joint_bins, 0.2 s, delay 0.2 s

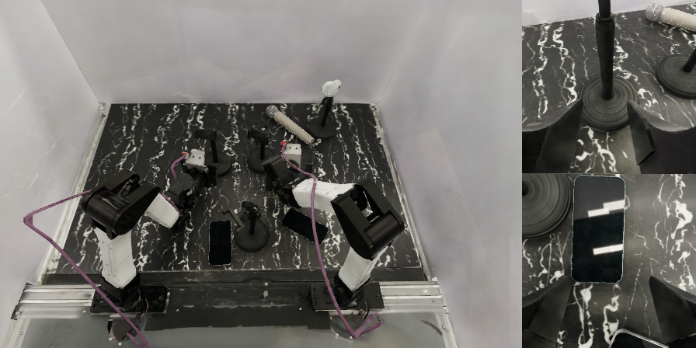R joints 34 97 49 -3 35 30, 360 -161 57, 75 -19 -64, -17 -98 9, 91. L joints -31 112 32 76 -17 -1, 413 111 91, 96 -26 -7, -26 -97 0, 52. Camera -177 -42 939, 54 -3 -84, -2 -100 2

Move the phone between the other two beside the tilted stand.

128 128 128 128 128 128 255 128 129 128 129 128 128 146
